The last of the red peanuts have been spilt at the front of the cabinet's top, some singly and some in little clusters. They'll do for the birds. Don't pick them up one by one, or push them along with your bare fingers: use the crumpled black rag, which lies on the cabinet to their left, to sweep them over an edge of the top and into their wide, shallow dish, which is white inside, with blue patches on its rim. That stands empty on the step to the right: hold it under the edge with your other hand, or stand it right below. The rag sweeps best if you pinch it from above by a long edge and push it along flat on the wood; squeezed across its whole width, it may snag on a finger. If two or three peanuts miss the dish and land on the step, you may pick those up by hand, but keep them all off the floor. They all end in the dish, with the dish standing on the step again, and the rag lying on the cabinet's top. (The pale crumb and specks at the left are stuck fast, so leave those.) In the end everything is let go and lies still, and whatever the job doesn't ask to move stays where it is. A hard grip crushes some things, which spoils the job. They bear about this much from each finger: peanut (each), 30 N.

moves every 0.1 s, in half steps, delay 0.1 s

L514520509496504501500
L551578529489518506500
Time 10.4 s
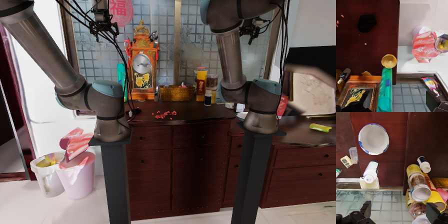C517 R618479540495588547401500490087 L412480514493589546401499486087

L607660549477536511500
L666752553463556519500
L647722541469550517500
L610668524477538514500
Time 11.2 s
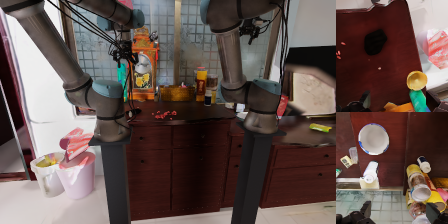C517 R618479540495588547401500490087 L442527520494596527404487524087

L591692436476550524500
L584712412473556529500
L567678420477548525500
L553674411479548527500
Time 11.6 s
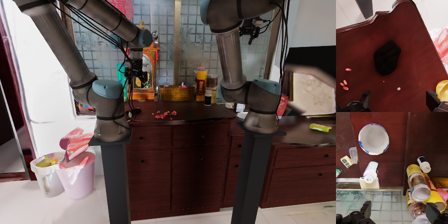C517 R618479540495588547401500490087 L453550512489598518413481545087

L532634424484540521500
L519594445490528515500
L509558463493518510500
L503532480497510506500
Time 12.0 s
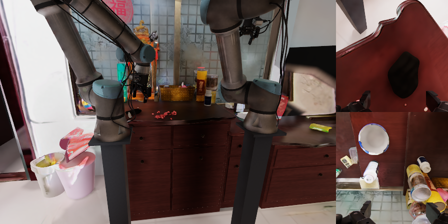C517 R618479540495588547401500490087 L457565504483597514422478559087

L502516490
L501508496
hold
hold
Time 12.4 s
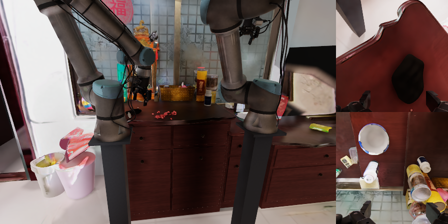C517 R618479540495588547401500490087 L457567502482597514424477561087

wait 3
R506504503
R521518516494500503500
R545542532487498507500
R576570552480496511500
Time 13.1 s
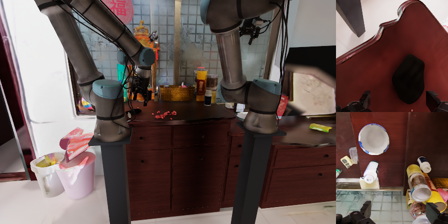C517 R619481541495589546401499489087 L457567502482597514424477561087

R607602566473496515500
R635638575466494519500
R656674579460492525500
R627644561467494521500
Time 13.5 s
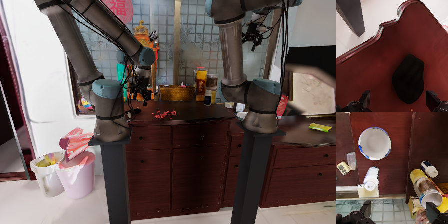C517 R632494549488593534401491488087 L457567502482597514424477561087

R635670555467492527500
R642698545466492531500
R613662532473492527500
R624696524470492532500
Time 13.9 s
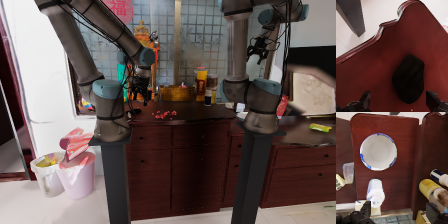C517 R649515556476595520403478487087 L457567502482597514424477561087

R624726510469492536500
R599684504476494529500
R599714492476492535500
R591732478476492541500
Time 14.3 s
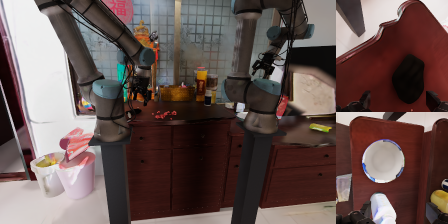C517 R662539557463592508408464488087 L457567502482597514424477561087

R570686479481494532500
R564704468481494535500
R554708458483494537500
R543714450483494539500
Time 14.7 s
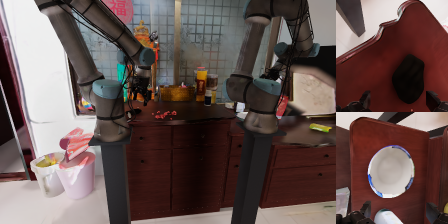C517 R671563554449586499415449489087 L457567502482597514424477561087

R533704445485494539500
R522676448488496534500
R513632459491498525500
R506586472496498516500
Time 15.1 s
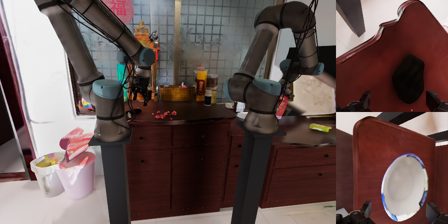C517 R675587548436577493424436491087 L457567502482597514424477561087

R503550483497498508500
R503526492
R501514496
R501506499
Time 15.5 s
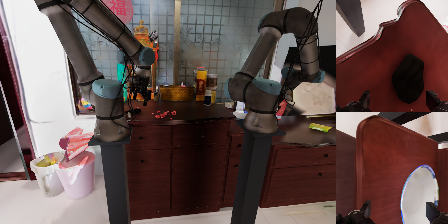C517 R675593546434574492426433491087 L457567502482597514424477561087

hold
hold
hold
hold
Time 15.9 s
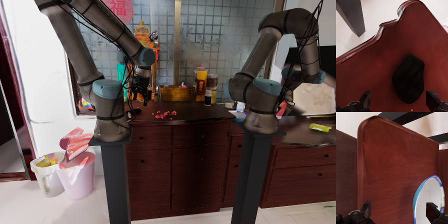C517 R675593546434574491426433491087 L457567502482597514424477561087

hold
R466500525
R398500567
R359500585
R373498574
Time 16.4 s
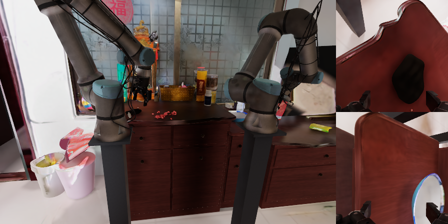C517 R669593550434574491426433491087 L457567502482597514424477561087

R408498551
R446498528
R473498515
R486498508
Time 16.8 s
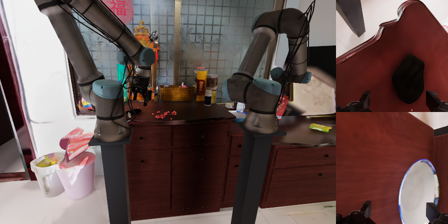C517 R658593556434574491426433491087 L457567502482597514424477561087

R493496504
R496498501
hold
hold
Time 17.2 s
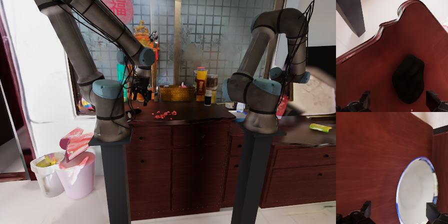C517 R657593557434574491426433491087 L457567502482597514424477561087

hold
hold
R496506499500500500460 L497510503500500500462
R489514500500500500460 L496518504500498500462
R484518498500500500460 L496522504500498500462
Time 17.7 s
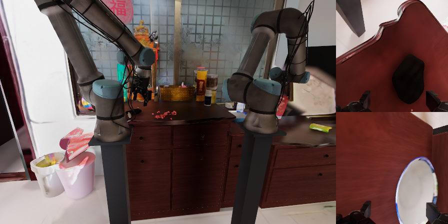C517 R657593557434574491426433491087 L457568502482597514424477561087

R480520500 L493526504
R479522498500500500460 L493526504500498500473
R479522498500500500471 L491526506500498500488
R482522498499500501487 L494524506
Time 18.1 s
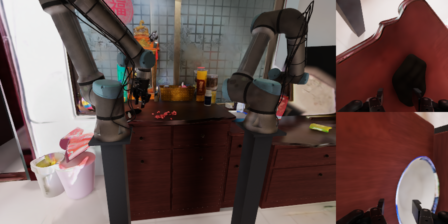C517 R655595557434575492426433491047 L457571503482597514424477560049

R482520498499500501488 L494522506
R484520498499500501491 L494522506
R484518498 L496520504
R487516498 L494518503
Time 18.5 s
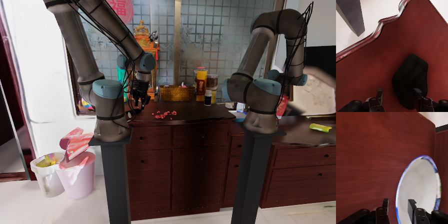C517 R653597557434574491426433491035 L456573504482597514423477560050

R487516498 L494516503
R487514498 L494514503
R490512498 L497512503
R490512498 L497512503
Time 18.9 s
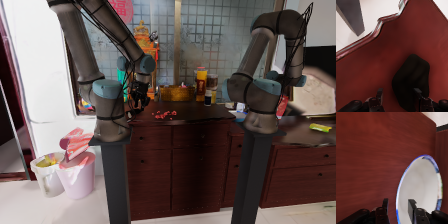C517 R652599556434574491426433491035 L456575504482597514423477560050

R492510497 L497510503
R493510499 L497510503
R493510499 L496508501
R493510499 L496508501
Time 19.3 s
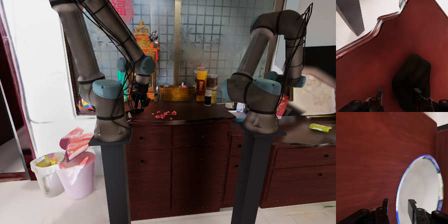C517 R651600556434574491426433491035 L456577504482597514423477560050

R493510499 L496508501
R493510499 L497508503
R493510499 L497508503
R492508500 L497508503
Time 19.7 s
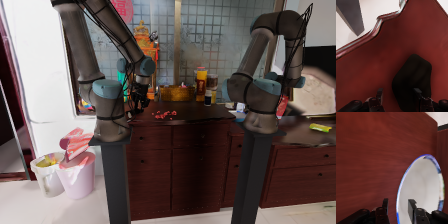C517 R650601556434574491426433491035 L455578504482597514423477560050

R492508500 L497508503
R492508500 L496508501
R493510499 L496508501
R493508499 L497506500
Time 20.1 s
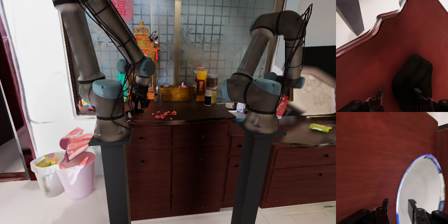C517 R650601556434574491426433491035 L455579504482597514423477560050

R496508499500500500465 L499504501500498500460
R496506499500500500465 L499502501500498500460
R497504500500500500465 L499502501500498500460
R497504500
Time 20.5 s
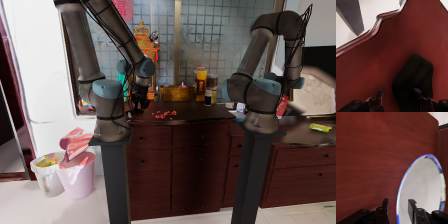C517 R649602556434575491426433491028 L455579504482597514423477560040

R499502499501500501473 L499500501500500500460
R499502499501500501489 L500500500500500500475
L500500500500500500489
L500500500500500500490
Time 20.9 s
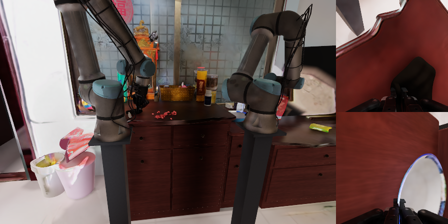C517 R649602556434574492426433490003 L455579504482597514423477559009

L500500500500500500490
hold
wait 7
R500496494 L503494492500518500490
R497492489 L506490483500534500490
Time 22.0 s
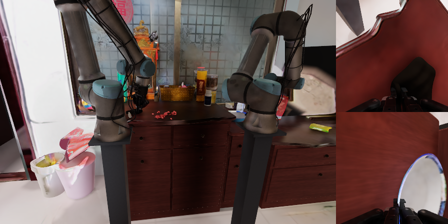C517 R649602556433574492426433490003 L455579504482597514423477560009

R496488484 L506490475500550500490
R497482483 L506494469500560500490
R496484476 L506496466500564500490
R493486467 L505500465500566500490
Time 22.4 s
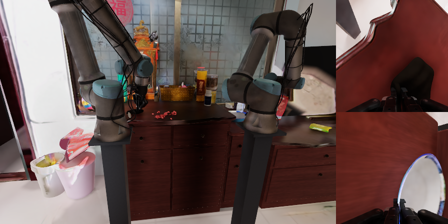C517 R648601554433574492427433490003 L456578501486597518440477577009

R492490460 L503500466500568500490
R491494456 L503500466500568500490
R491496456 L502500467500570500490
R491496453 L500502469499568499490
